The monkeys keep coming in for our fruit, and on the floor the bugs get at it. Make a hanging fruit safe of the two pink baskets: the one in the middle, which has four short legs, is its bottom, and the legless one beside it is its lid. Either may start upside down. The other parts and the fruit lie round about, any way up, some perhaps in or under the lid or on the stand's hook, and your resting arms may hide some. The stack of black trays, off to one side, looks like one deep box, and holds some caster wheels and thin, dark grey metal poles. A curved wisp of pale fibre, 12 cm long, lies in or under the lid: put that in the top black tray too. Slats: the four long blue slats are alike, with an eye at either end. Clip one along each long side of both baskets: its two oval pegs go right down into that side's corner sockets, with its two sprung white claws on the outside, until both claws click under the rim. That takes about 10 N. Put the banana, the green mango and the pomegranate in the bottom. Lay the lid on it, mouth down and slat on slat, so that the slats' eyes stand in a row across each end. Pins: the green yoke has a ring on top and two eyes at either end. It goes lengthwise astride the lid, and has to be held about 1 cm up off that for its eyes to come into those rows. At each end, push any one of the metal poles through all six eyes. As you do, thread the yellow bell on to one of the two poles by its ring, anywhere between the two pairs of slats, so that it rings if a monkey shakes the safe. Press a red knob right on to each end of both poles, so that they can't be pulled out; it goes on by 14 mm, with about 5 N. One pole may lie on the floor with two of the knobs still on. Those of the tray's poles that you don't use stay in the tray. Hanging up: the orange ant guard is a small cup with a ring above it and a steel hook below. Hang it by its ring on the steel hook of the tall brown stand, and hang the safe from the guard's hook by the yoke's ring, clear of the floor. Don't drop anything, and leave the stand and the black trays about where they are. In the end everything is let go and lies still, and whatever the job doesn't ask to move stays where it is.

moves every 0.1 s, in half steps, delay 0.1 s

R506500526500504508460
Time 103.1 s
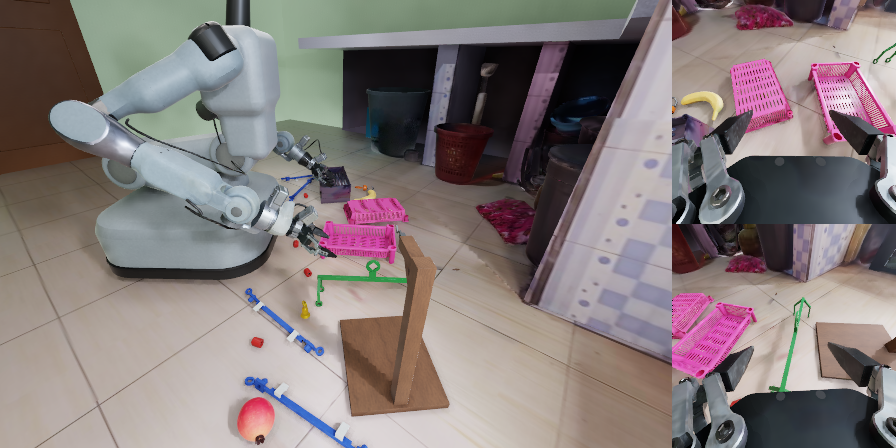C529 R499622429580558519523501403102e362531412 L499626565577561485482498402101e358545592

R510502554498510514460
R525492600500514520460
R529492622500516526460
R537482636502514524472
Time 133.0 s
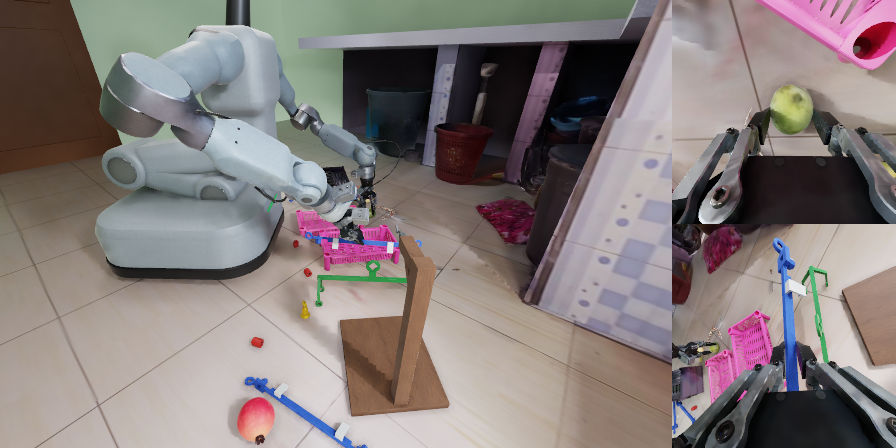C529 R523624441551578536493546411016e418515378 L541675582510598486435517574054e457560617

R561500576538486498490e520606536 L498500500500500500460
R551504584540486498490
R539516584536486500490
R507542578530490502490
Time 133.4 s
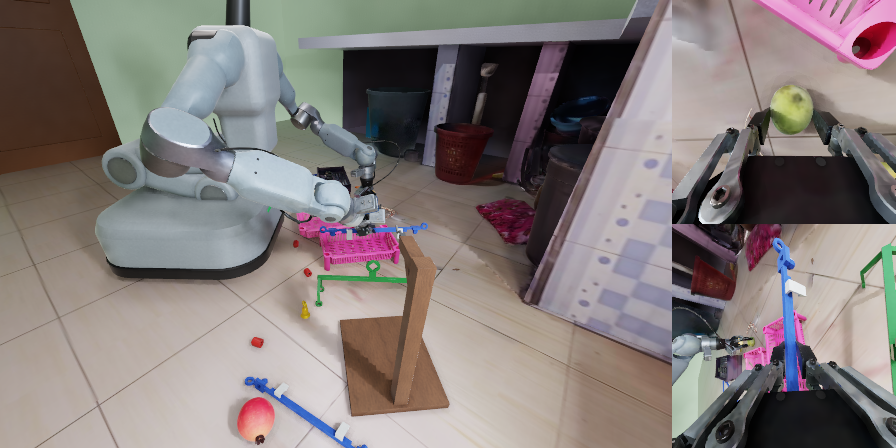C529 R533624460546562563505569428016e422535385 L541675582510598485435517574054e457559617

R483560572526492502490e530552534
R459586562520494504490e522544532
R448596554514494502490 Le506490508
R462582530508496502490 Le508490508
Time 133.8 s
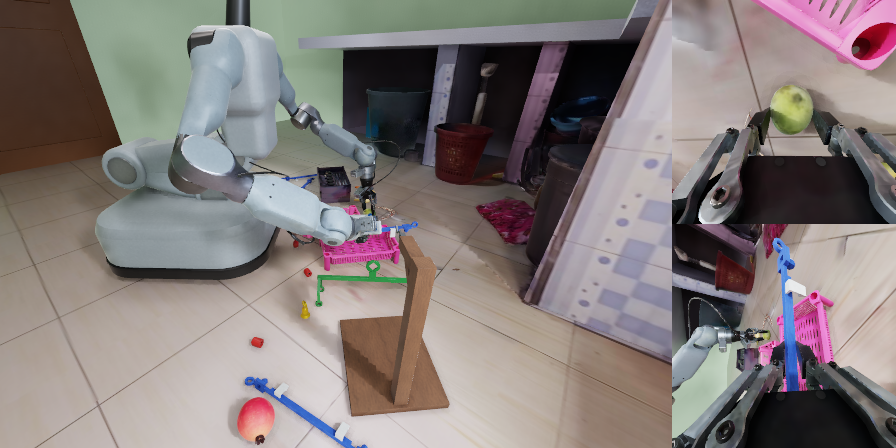C529 R529636475541550577509581442016e427547392 L541675582510598485435518574054e457559617

R482564508
R502540494
R504524496
R504512496
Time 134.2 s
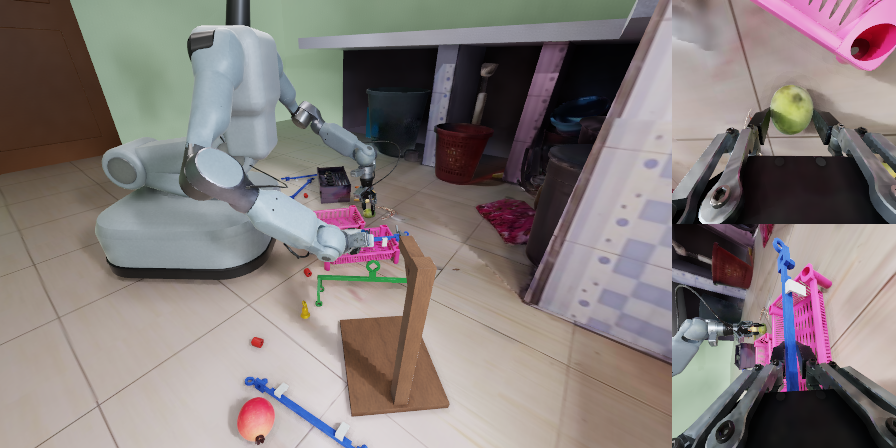C529 R525648478539548578509583444016e429553398 L541675582510598485435518574054e458558618

R504504498
hold
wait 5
R502504500 L502470500
R504508500500498502490 L502438500
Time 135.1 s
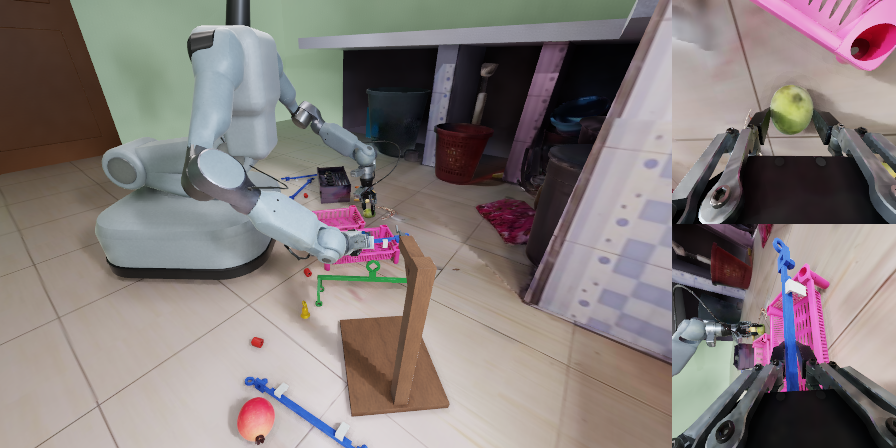C529 R525649478540548578509583444016e429554398 L541674582509598485435517574054e458558619

R504512500 L508420470
R504512500 L507418438
R500512500 L505420402
R498510498e516494496 L507422394500504496490
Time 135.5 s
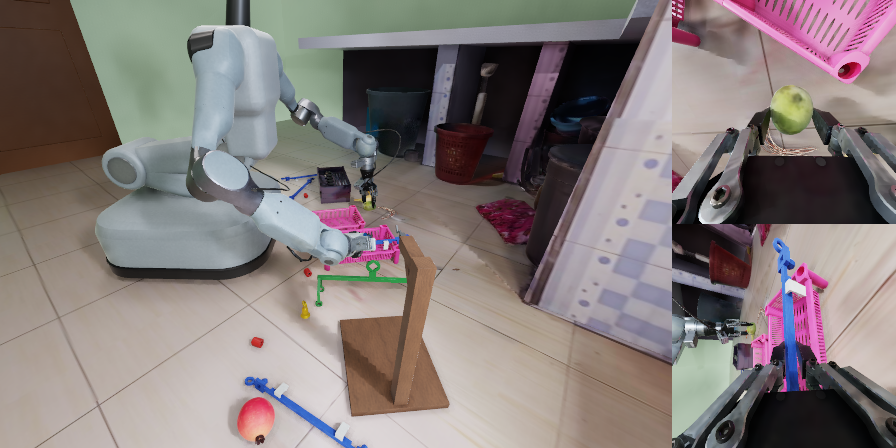C529 R526651478539548578509583444016e431555399 L540660575509599486434516574054e457556621

R500508498e518492494 L509442378498504496490
R498510498 L507464370
R500508498 L501486370500504500490
R500508498 L503492370
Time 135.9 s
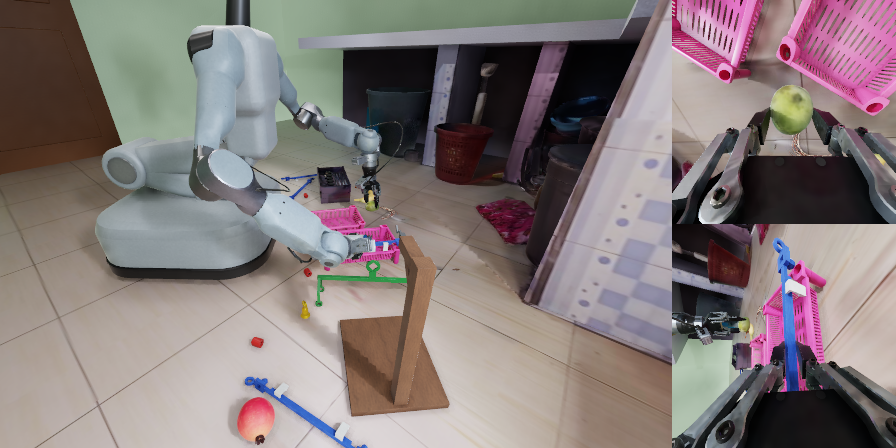C529 R526652478539549578509583444016e433555399 L541651551510599486436517575054e462559613

R500506500 L505496372
L503500376502502498490e545510428
L501500378e547504426
Re510492494 L503500380
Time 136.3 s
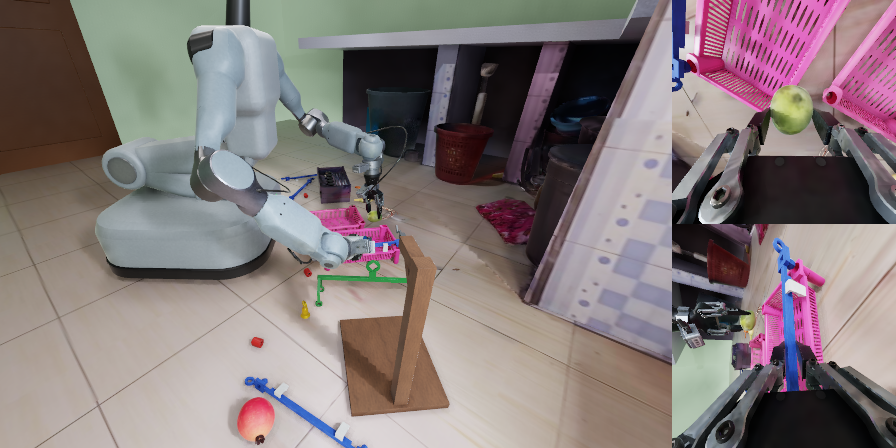C529 R526653478539549578509583444016e433555400 L541650527510599486437517575054e469564600

Re512490494 L505520412
L504538442
L502558484e518494474
L502562498e516492486
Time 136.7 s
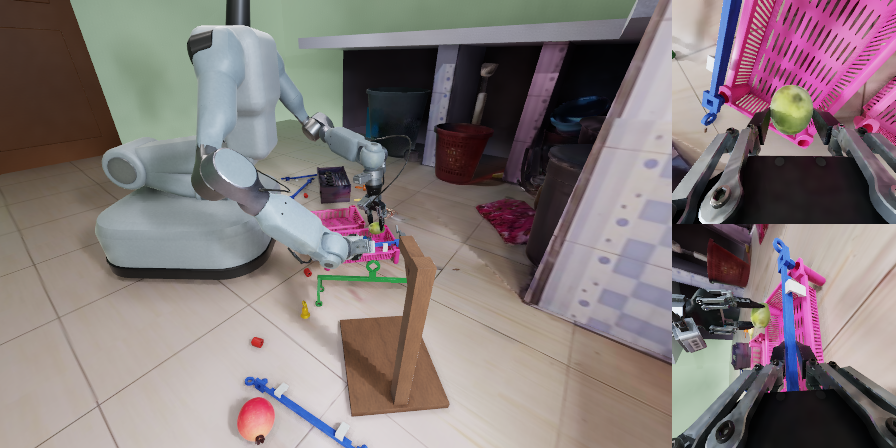C529 R526653478538549579509583444016e435554399 L541654507510598486438517576054e475565585

L504552512
L502540506
L502534500
L500534502
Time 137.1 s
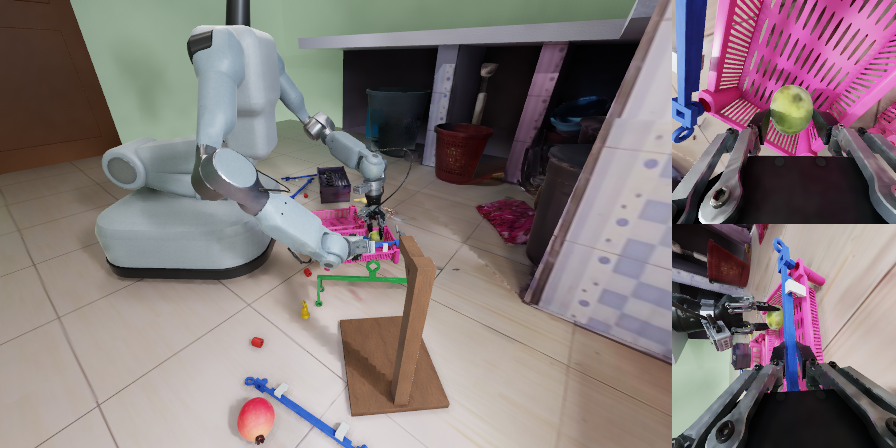C529 R526653478539549578509583444016e435554399 L541664507510598486437517576054e476565582

L498526504
Re510492496 L498518502
Re510492496 L500508500500502500520e510492500
L502502500500502500520e510492502
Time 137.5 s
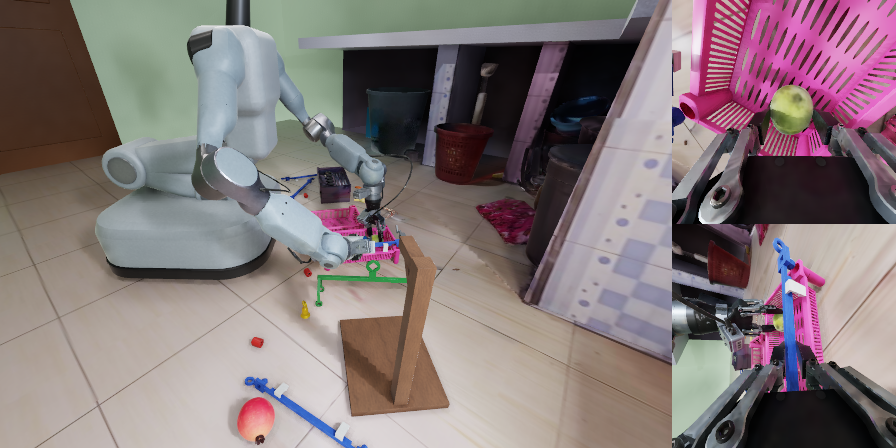C529 R526653478539548578509583445016e436553398 L541669507510599487437517576054e476565580

L508498504502500498517
L506500504502500500506
hold
hold
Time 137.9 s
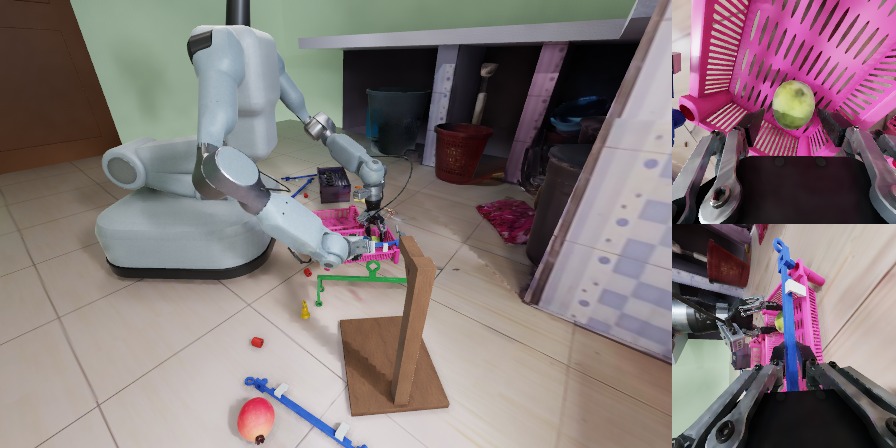C529 R526653478539549578509583444016e436553398 L541669507510599487438517577073e477564581

hold
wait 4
R500502498 L496468504
R500506498 L494436508
R500508498 L508420528500496498510
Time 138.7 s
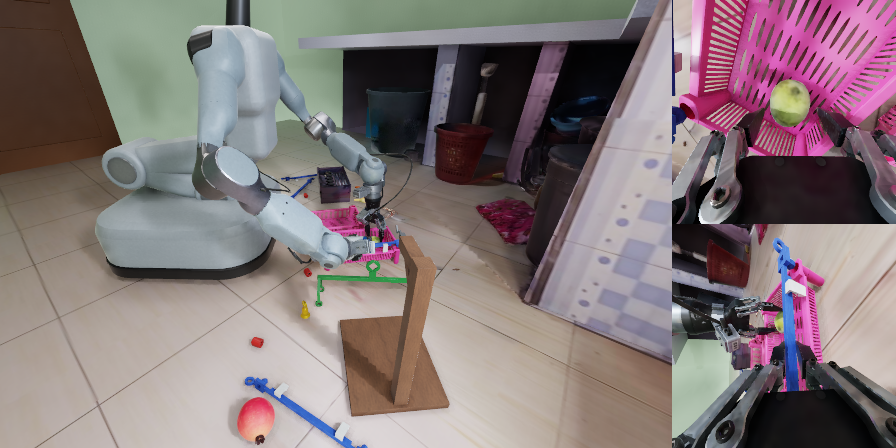C529 R526654478539549578509583444016e436553398 L540668508509599488438515577073e478564581

R500508500 L518420548504492496510
R500508500 L527428576508488496507
R500508500 L531432584510486496500e517462562
R500508500 L537452600512484496500e516458560
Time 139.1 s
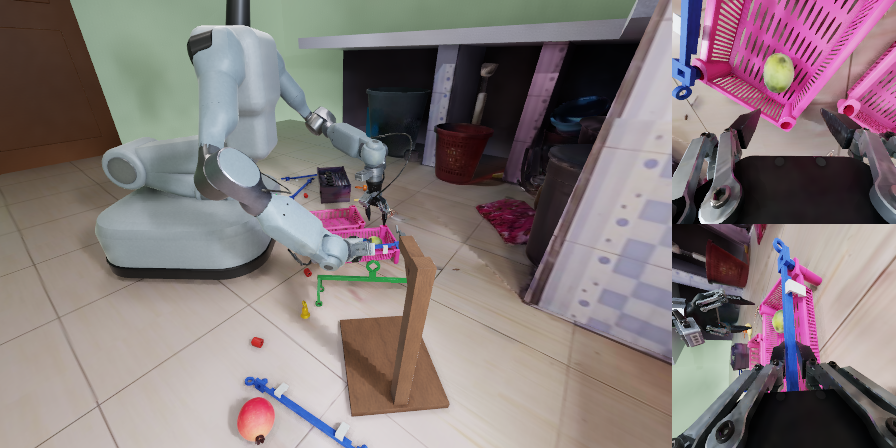C529 R526655478539549578509583444016e437554399 L543652521511599493432512573082e478560593

R500508500 L541470606512486496500
R500506500 L535490612512486498500
R500504498 L537496614512484498500
L539500618514482498500
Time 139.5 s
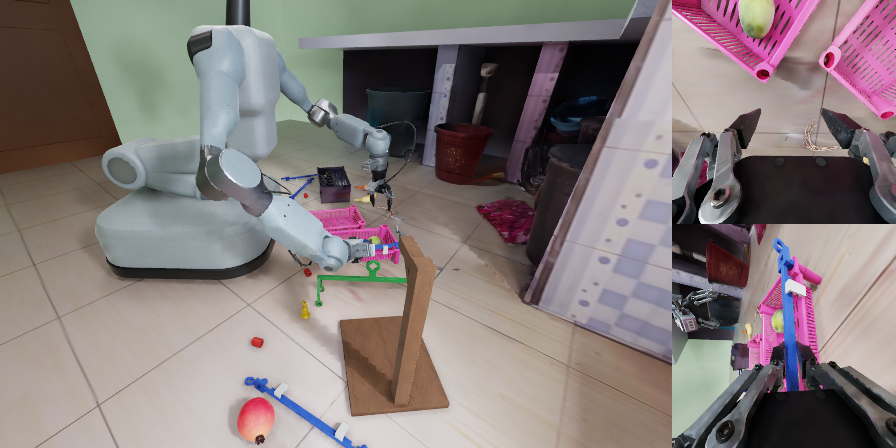C529 R526656478539548579509583445016e437554400 L550646540513599502426508567082e480554603

L539504620514482498500e508470532
L537520616514484498500e510474524
L539534618514484498500
L529552604514484498500
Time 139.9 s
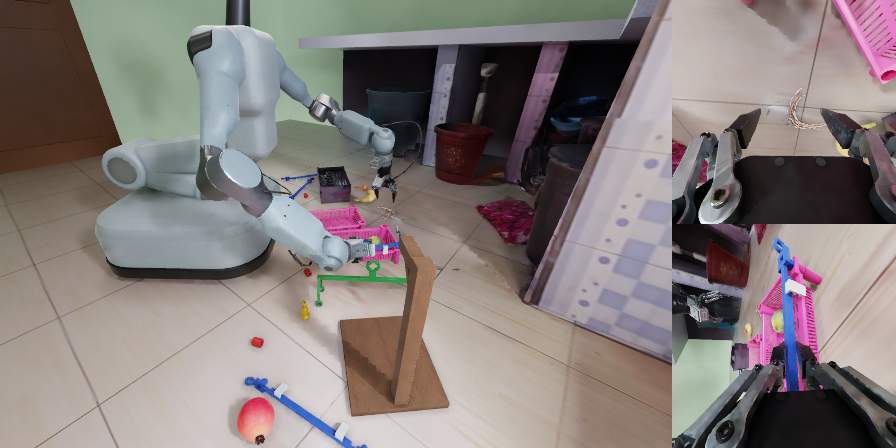C529 R526656478539548579509583445016e437554400 L559649566514598514418503557082e481549608

Re508494496 L527558598514484498500
Re508494496 L514556560508490500500
L506548536
L502534516
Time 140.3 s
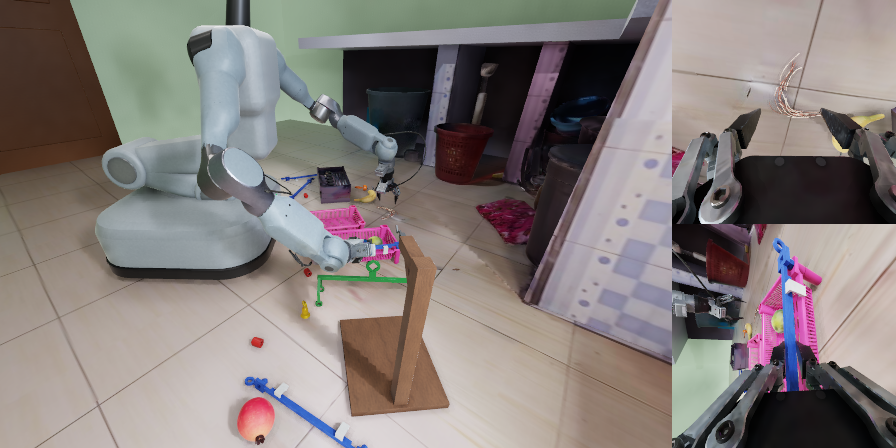C529 R526656478539548579509583445016e438554399 L564659581513597522414501551082e482550605

L498524510
L498514504
L498508502
hold
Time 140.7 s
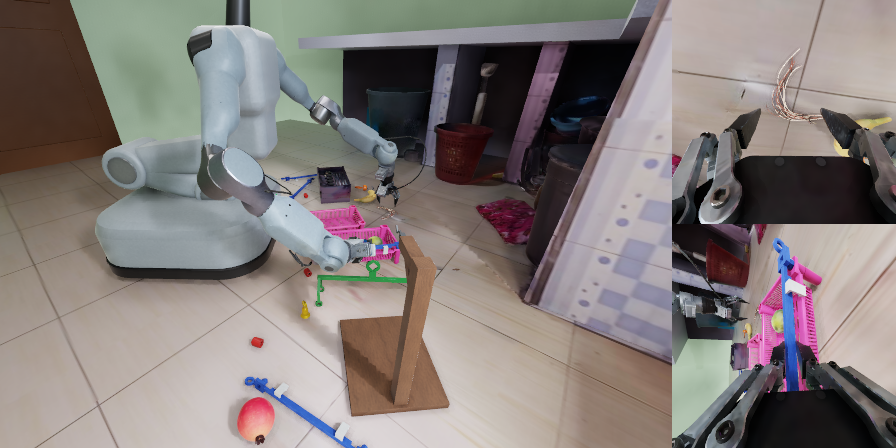C529 R526656478539548579509583445016e438554399 L565663583513597522413500550082e482551603

hold
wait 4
R498506500 L500504504500492500500
R498512500 L504506508500482500500
R498516500 L506520512500480500500
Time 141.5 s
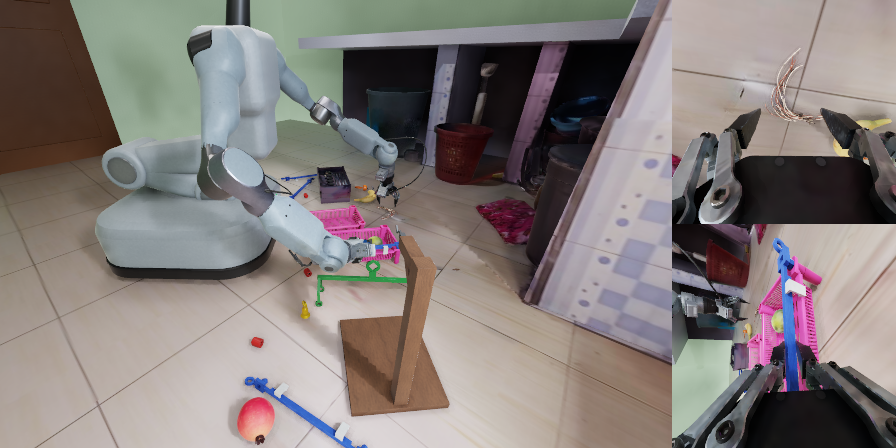C529 R526656478539548579509583445016e438554400 L565664583512597523412500547082e483551602

R498518500 L508534516500482500500
R500514502 L506540518500488502500
R502512504 L504538518500494502500
R500512502 L506532516
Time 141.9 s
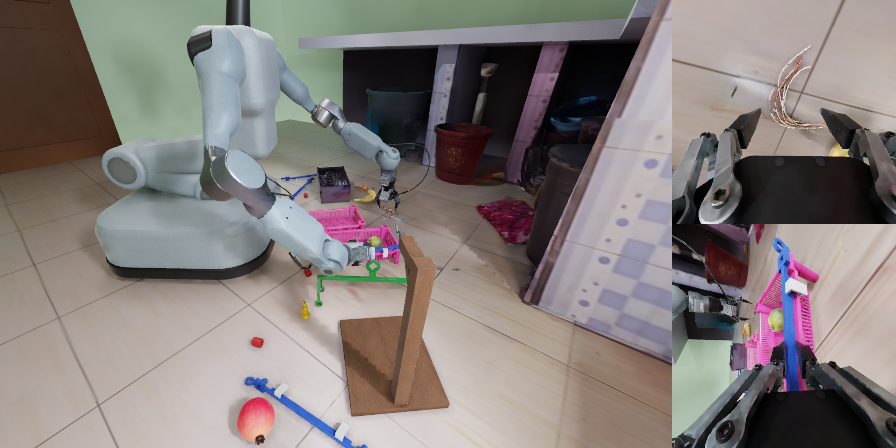C529 R526659478539548579509583445016e439555401 L566671585510597524408500539082e485553595

R498512500 L504530514
R496510500 L502520510
R496510500 L502512510
R496510498 L502504506500500500460
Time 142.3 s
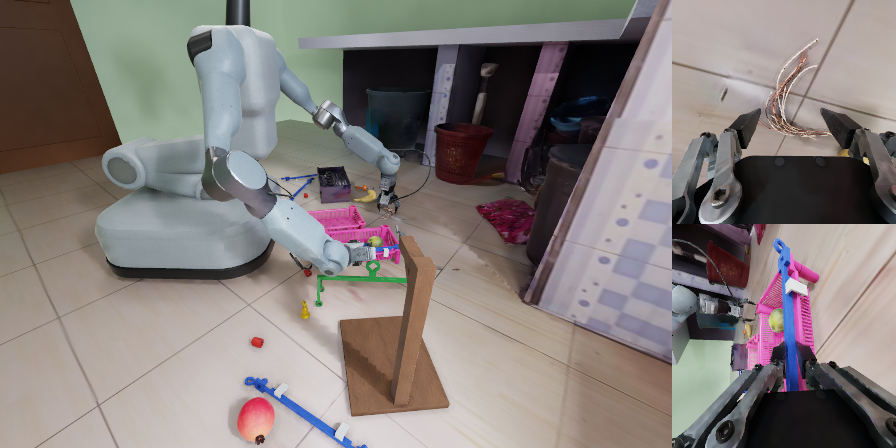C529 R527659478539547579509583446016e439556402 L566676587509597524408500538082e486554589

R496510498 L502500502500500500460
R496510500 L504498502500500498460
R496510500 L504498502500500498460
R496510498 L502498502500500500460
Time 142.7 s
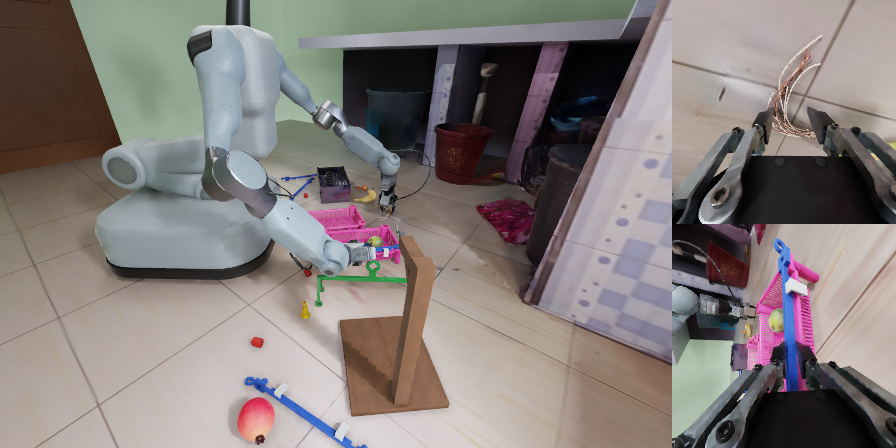C529 R527659478539547579509583446016e439556402 L567676587510597524408500538046e487554589

R496510498 L500500500500500500460
R496510500 L500498500500498500460
R496510500
R496510498
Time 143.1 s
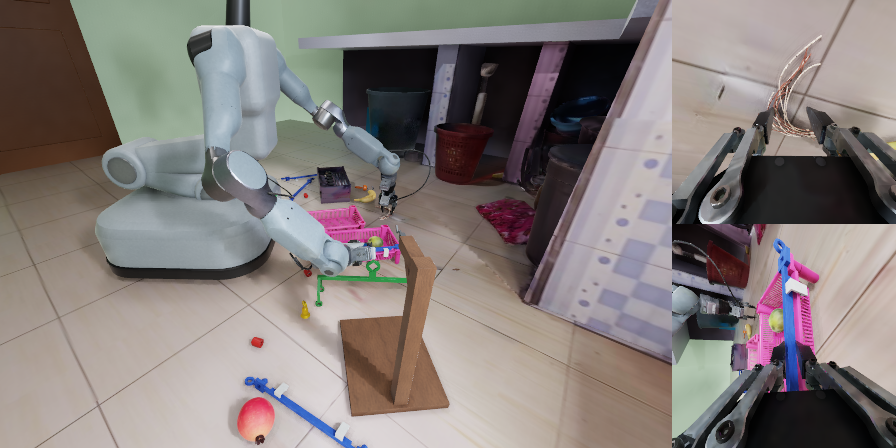C529 R527659478539547579509583446016e439556402 L567676587509597524407500538046e486554590

R496510498
R496510500
R496510500
R496510498
R496510498
R496510500
R496510500
R496510498
R496510498
R496510500
R496510500
R496514498 L500468500
R496518498 L500436500
R494518498 L480412496498500488490
R494518498 L456404488498500478490
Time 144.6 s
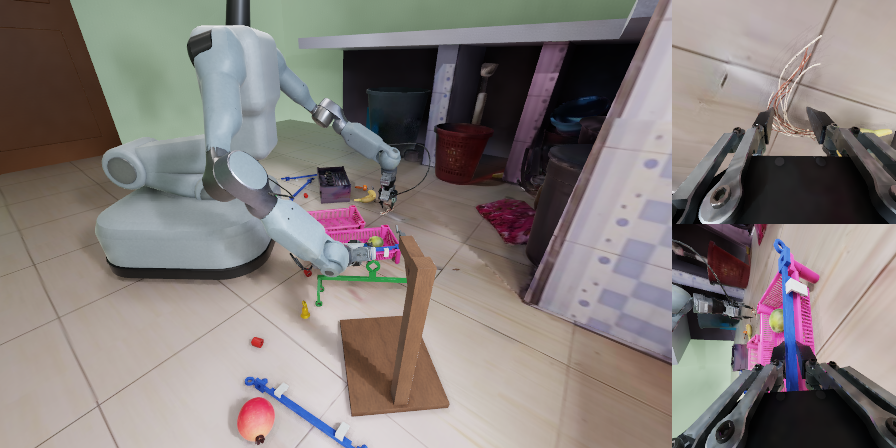C529 R527659478539547579509584446016e440556402 L566670589508597525407499536046e485552595

R492518498494498502490 L424408487496500474490
R492518498494498502490 L414410479494496470490
R492518496 L404428503496488474490
R490518496 L396448521496482478490
